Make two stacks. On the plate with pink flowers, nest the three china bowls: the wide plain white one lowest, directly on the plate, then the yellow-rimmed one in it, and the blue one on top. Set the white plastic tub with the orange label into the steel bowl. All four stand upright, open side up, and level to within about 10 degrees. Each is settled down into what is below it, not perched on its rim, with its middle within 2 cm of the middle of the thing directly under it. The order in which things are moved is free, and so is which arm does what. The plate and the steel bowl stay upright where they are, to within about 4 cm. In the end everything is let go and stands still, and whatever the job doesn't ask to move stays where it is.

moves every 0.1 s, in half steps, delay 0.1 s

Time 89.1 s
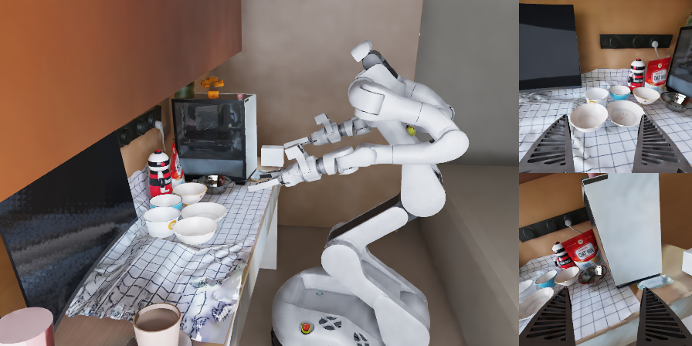C520 R533659767410538524535529589119e672609692 L495657646411535529531501595119e650606596 E500542

B516498488
B512498493
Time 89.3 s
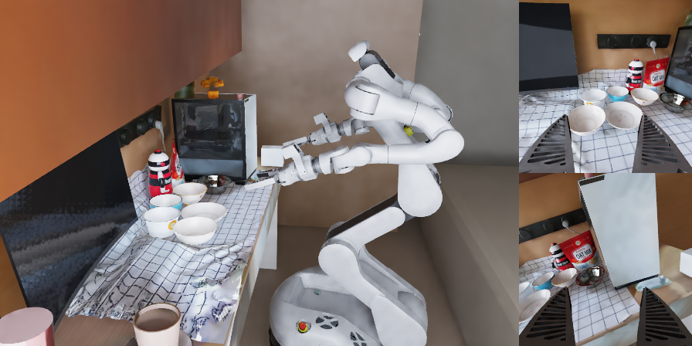C520 R532659769411538525537529588119e670609691 L492657649411535530532501595119e647606596 E500542

B507498496
hold
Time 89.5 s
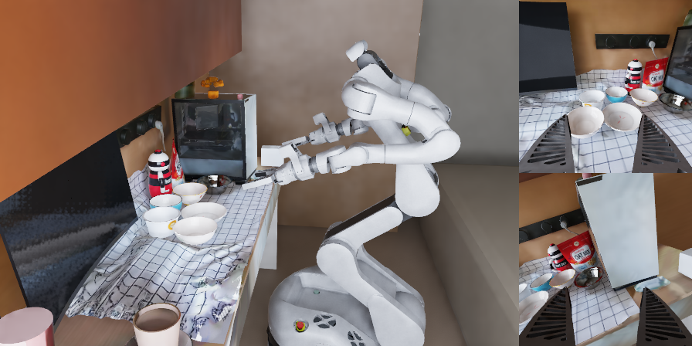C520 R531659770411538526538529588119e669609691 L490657650412535531533501594119e645606596 E500542

hold
hold
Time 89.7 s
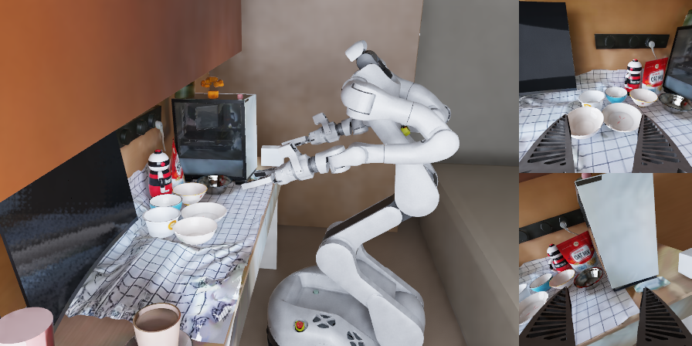C520 R531659771411538526538529588119e669609691 L490657650412535531533501594119e644606596 E500542

hold
L476514504491508499460
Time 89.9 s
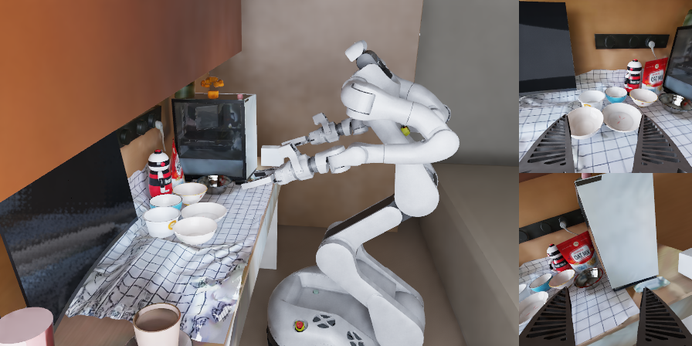C520 R531659771411538526538529588119e668609691 L490657650412535531533501594119e643606596 E500542

L453530509483516499460
L436546517473528501460
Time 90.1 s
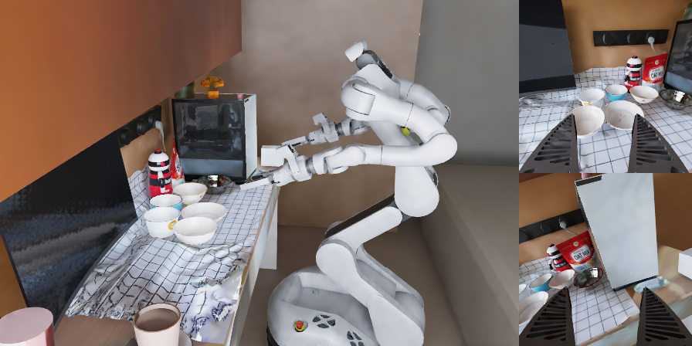C520 R531659771411538526538529588119e668609691 L487660650413538532536505593087e640610594 E500542

L432560518462536500460
L436564517458540499465
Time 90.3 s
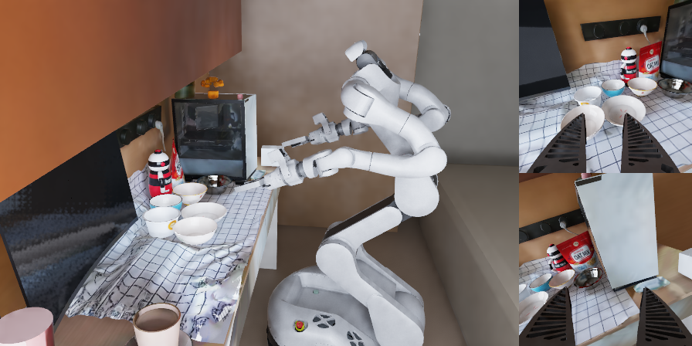C520 R531659771411538526538529588119e668609691 L481666652417542537546514587054e630619588 E500542

L442560515458540499489
L443566513458540499500
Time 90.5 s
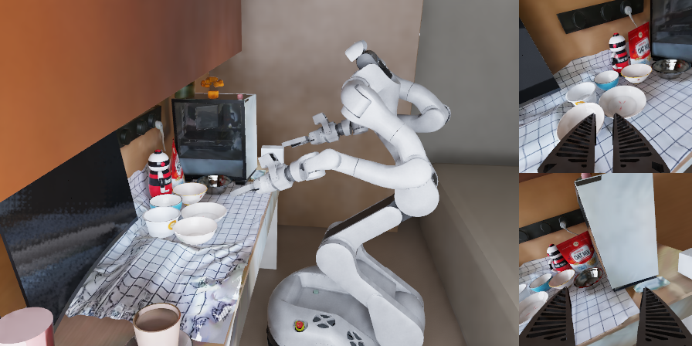C520 R531659771411538526538529588119e668609691 L476674653423549541558526577029e616624580 E500542

L441570511458540499500
L444566510465532501500
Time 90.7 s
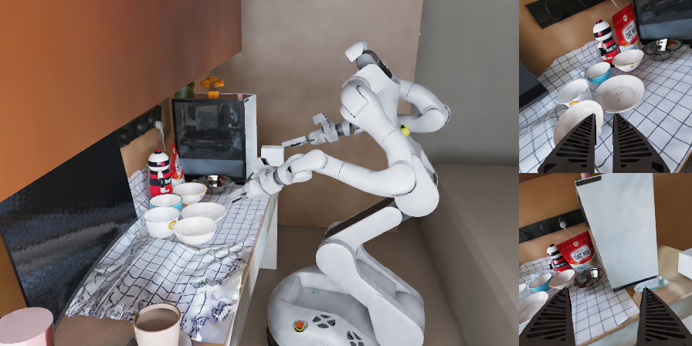C520 R531659771411538526538529588119e668609691 L471681654430556544569536563030e602625573 E500542

L448560507471526501500
L468532504485514501500
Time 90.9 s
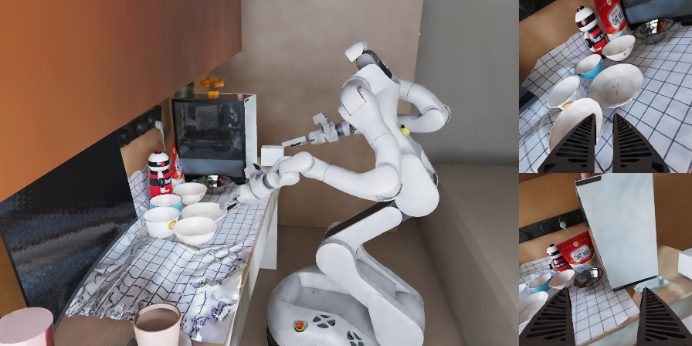C520 R531659771411538526538529588119e668609691 L466689655435562544575542551030e590624569 E500542

L484500501495504504500
L497496503
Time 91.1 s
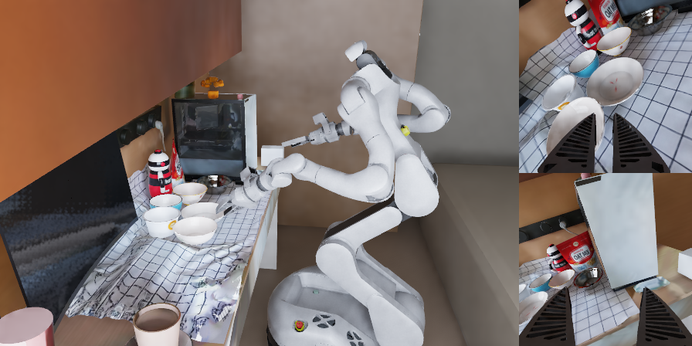C520 R531659771411538526538529588119e668609691 L463692655437564544577544547030e584624568 E500542

L499496503
L499496503
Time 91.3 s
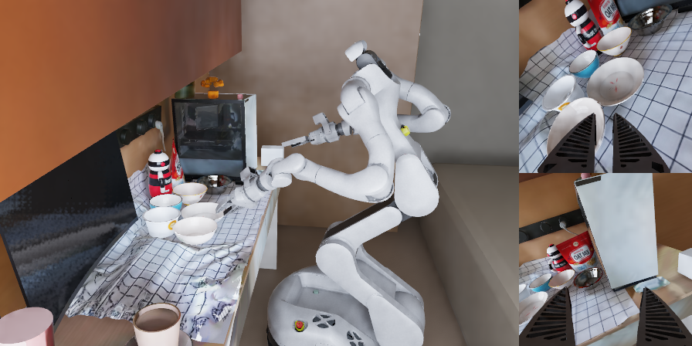C520 R531659771411538526538529588119e668609691 L463691656436563544577545546030e584624568 E500542

L499496503
hold
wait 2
